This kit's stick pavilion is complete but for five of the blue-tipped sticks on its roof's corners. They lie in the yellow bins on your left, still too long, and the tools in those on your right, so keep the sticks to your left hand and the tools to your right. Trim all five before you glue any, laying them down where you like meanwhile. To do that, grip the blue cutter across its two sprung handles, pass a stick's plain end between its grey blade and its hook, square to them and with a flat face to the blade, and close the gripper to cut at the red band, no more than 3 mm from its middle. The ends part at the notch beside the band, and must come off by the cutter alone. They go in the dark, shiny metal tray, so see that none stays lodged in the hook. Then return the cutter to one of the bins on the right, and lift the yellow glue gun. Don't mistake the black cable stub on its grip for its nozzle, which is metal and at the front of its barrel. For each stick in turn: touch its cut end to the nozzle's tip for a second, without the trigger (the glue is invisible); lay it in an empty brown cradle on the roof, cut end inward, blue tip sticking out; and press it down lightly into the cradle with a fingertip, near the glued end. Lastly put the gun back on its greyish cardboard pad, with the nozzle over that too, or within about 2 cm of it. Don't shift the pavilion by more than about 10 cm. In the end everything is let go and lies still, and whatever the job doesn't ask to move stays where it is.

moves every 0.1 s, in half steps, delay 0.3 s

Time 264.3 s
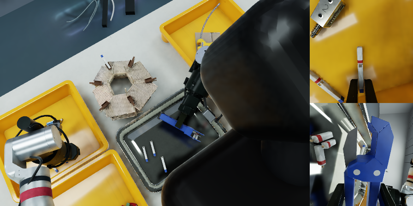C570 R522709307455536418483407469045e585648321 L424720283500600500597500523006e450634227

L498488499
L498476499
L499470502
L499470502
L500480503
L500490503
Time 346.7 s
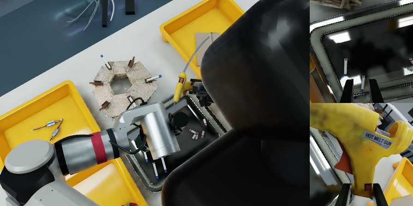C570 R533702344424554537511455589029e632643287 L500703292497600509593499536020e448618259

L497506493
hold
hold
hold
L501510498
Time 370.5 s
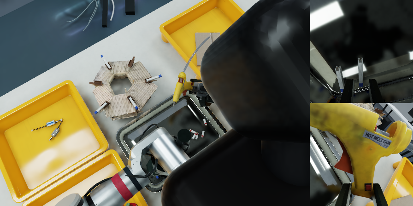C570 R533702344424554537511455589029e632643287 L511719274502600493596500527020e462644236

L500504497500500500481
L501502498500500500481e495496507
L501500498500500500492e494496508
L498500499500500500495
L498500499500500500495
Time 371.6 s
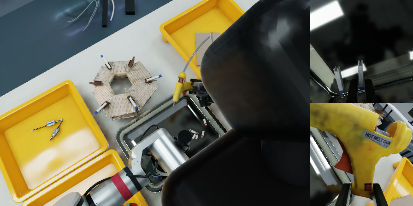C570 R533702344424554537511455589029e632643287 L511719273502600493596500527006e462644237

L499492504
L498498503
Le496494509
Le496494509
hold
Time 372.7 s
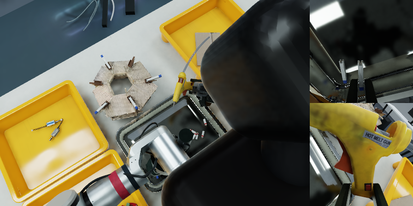C570 R533702344424554537511455589029e632643287 L511714274502600493596500527006e460642239

L501492513
hold
hold
hold
L500492514502502501495e502494514
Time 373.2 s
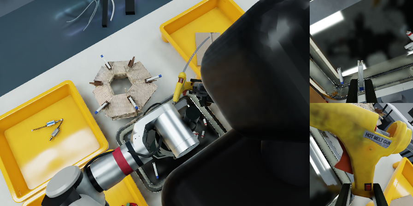C570 R533702344424554537511455589029e632643287 L514705286502600495597499524006e462639252

L504472550504510501495e506482543
L510448586506520502495e511464574
L516432602509524501495e517452590
L520432590509522501495e517450580
L513450558506514502495e514462554
L506478526502506501495e507484522
L501496506
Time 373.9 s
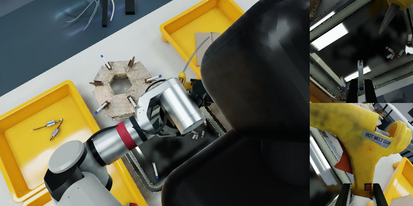C570 R533702344424554537511455589029e632643287 L516694302501600498600499510006e464632265

hold
hold
hold
L500500503
L499498504
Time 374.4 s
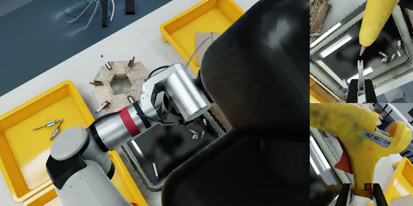C570 R533702344424554537511455589029e632643287 L518690308500600500600500505006e465628271

L498498506
L500500507e490472517
L500500507e489468519
L493500507
L497500505
L498502503
L499502504e495482511
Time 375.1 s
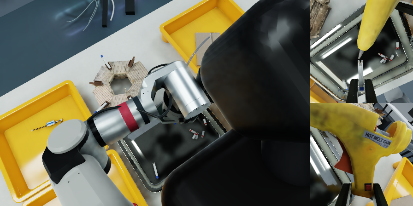C570 R533702344424554537511455589029e632643287 L518690309500600500600500505006e464624273

L501500506e495478514
L495500507
L497502505
L497502505
L497500505
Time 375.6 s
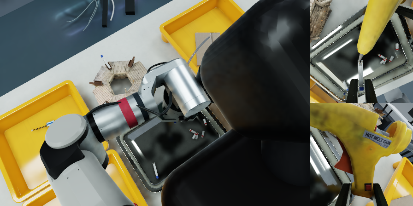C570 R533702344424554537511455589029e632643287 L518689310500600500600500505006e464622275

L498500503
L498500503
L498500503
L498500503
hold
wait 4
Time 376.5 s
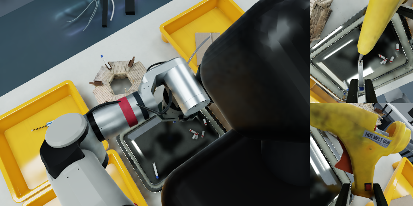C570 R533702344424554537511455588029e632643287 L518690310500600499600500505006e464621275

hold
hold
hold
hold
hold
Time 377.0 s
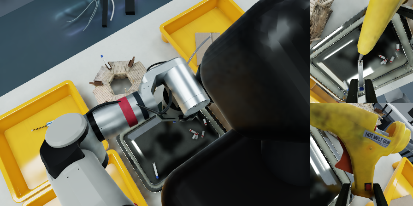C570 R533702344424554537511455588029e632643287 L518690311500600499600500505006e464621275

hold
hold
L500488486e490490497
L498464457e473472496
L499460443e471468496
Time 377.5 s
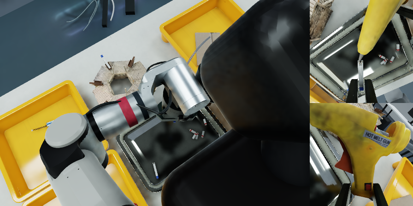C570 R533702344424554537511455588029e632643287 L518690311500600499600500505006e464621275

R502500504 L498482462e485484497
L498498482
L498504489
L500504490
L500504490
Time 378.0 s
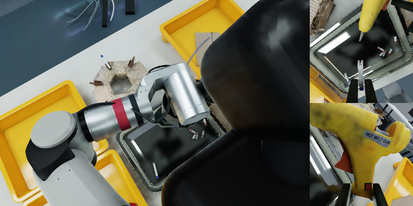C570 R533702343424554537511455589029e632643287 L517683305500600501600500506006e460616275

L500504490
L501502491
L502502494
L501500496
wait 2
L499500504500496500495e502500501
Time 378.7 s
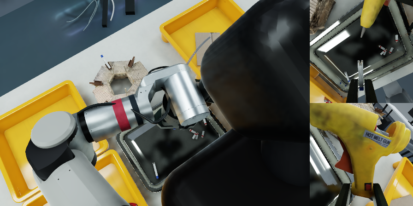C570 R533702344424554537511455589029e632643287 L517684303500600500600500505006e460616275

L498500513501488498495e502500501
L498498528504478498495e503498502
L496496544505466496495e505498506
L494494557505458496495e507498507
L492490567506448495495e509496509
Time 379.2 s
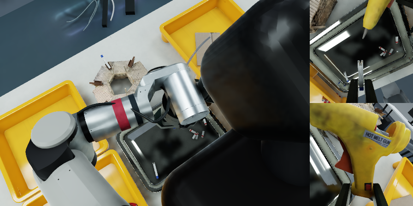C570 R533702344424554537511455589029e632643287 L517684305500600500599500512006e460616275

L489488575507440493495e509496509
L484488582509434491495e507496510
L479486585510428490495e507494510
L475484588508424489495e509494511
L469482589508422486495e512494511
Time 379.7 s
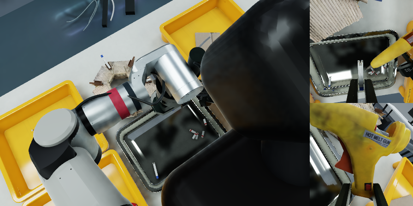C570 R533702344424554537511455589029e632643287 L514682320504600506583494555006e462616277

L466482586507420483495e510494510
L459482582505418482495e510494510
L457482578504418481495e512494511
L454484573502418480495e512494511
L454486565502420480495e512494511
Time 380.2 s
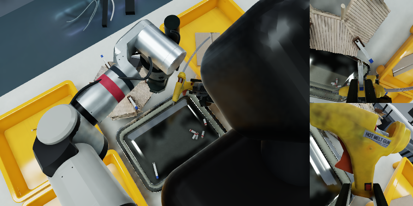C570 R533702344424554537511455589029e632643287 L506679342508598516523483596006e464615279

L454488558502424480495e510494510
L454490551499430480495e510494510
L454494544499434480495e510494510
L459494537500440483495e509494509
L463496528499448484495e507496507
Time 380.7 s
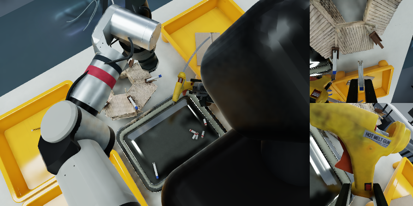C570 R533702344424554537511455589029e632643287 L494676358511596524449485585006e466614281

L471498524499456484495e508496506
L475500519499464487495e507496505
L484498513499474492495e505496503
L491496509501486496495e503498502
L498496506e500500500
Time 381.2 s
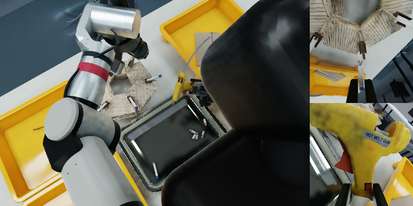C570 R533702344424554537511455589029e632643287 L484677365513595528413497550006e468613283

L499498504
hold
hold
hold
hold
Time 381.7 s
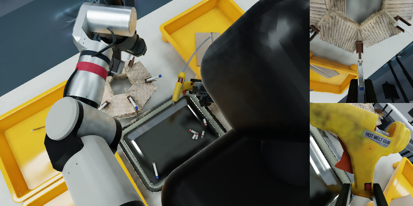C570 R533702344424554537511455589029e632643287 L482677367513595529409499542006e469613283

L502510501
L502520501
L501528498
L500526497
L501524498
L500522500
L501520498
L500518497
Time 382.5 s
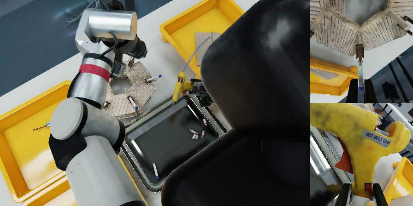C570 R533702344424554537511455589029e632643287 L483681367513594530409499542006e471614284

L500514497
L498514499
L498514499
L500510497
L500510497
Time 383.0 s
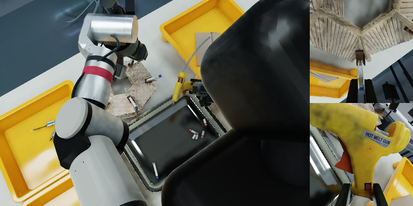C570 R533702344424554537511455589029e632643287 L483685367513594530409499541006e472615284

L498510499
L498508499
L500506497
L501504498
L500504500500500500515
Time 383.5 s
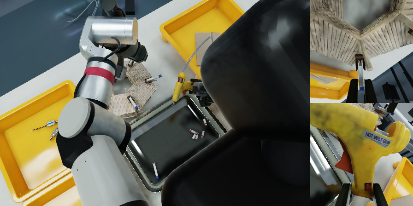C570 R533702344424554537511455589029e632643287 L483687367513595530409499541006e473616284

L500502500500500500515
L498500499500500500511
hold
hold
hold
